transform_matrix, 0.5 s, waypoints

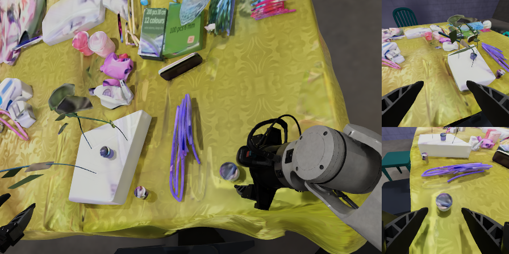R 285 -81 45, 19 70 -69, 96 -26 0, 66. L 249 410 142, 75 -29 -59, -36 -93 0, 82. Camera 116 -227 704, 38 34 -86, -3 -93 -37
right matrix: 0.178 0.965 0.193 0.285 0.662 -0.262 0.702 -0.081 0.728 0.003 -0.686 0.045; gripper: 0.066
left matrix: 0.550 -0.361 0.753 0.249 -0.214 -0.932 -0.291 0.410 0.807 -0.001 -0.590 0.142; gripper: 0.082

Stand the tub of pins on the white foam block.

right matrix: 0.179 0.965 0.193 0.295 0.657 -0.263 0.707 -0.048 0.732 0.001 -0.681 0.020
